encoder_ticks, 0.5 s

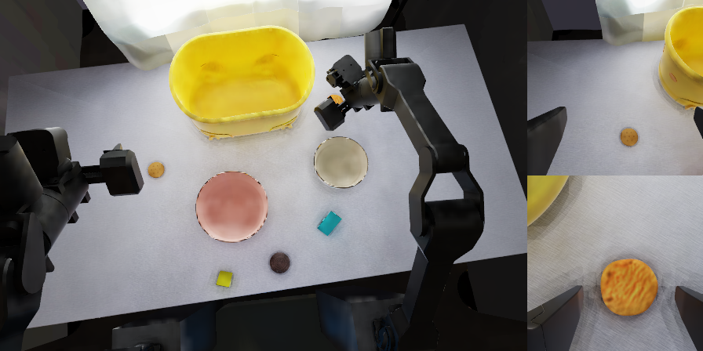R joints -1 132 105 -42 -14 -32, 527 -221 26, 36 23 -91, 55 -84 1, 62. L joints 0 71 74 -44 1 0, 356 246 266, 76 -2 -65, -2 -100 1, 86. Camera 157 -4 757, 27 -3 -96, -10 -99 0
2034,3546,3247,1565,1894,1683,62,2045,2853,2885,1552,2055,2048,86

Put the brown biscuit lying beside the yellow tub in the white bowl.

2036,3563,3240,1589,1895,1686,31,2045,2853,2885,1551,2055,2048,86
